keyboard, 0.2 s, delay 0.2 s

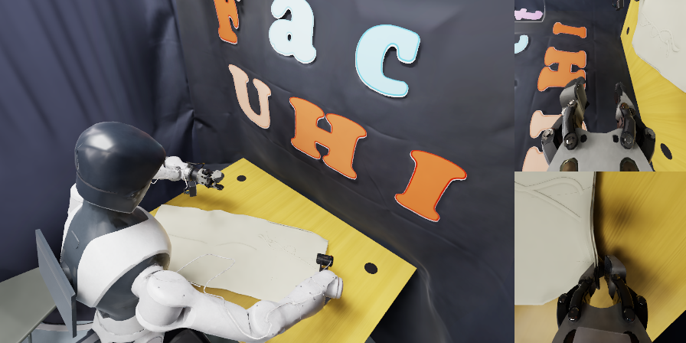R 275 1233 704, 14 86 50, 97 -1 -25, 8. L -171 953 1057, 93 8 -35, -8 100 2, 48. Camera 1264, 0 64 77, 100 1 0

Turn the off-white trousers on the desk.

R> a1 r1 x8
